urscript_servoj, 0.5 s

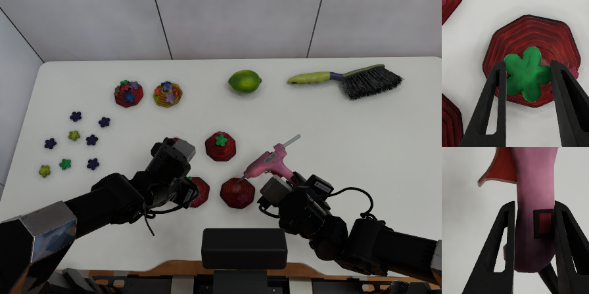R joints 62 84 -46 7 -38 -13, 237 -110 132, 79 19 -58, 57 -58 58, 24. L joints -42 91 -52 18 8 -10, 255 127 74, 45 -26 -85, -50 -87 0, 28. Camera -13 -1 846, 42 6 -91, 2 -100 -5
servoj([1.0878, 1.4686, -0.7962, 0.1207, -0.6641, -0.2327]) # right
rq_move(193) # right
servoj([-0.7374, 1.5839, -0.9063, 0.3086, 0.1351, -0.1791]) # left
rq_move(182) # left

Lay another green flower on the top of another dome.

rq_move(255) # right
servoj([-0.7615, 1.6184, -0.8585, 0.2449, 0.1322, -0.1796]) # left
rq_move(143) # left
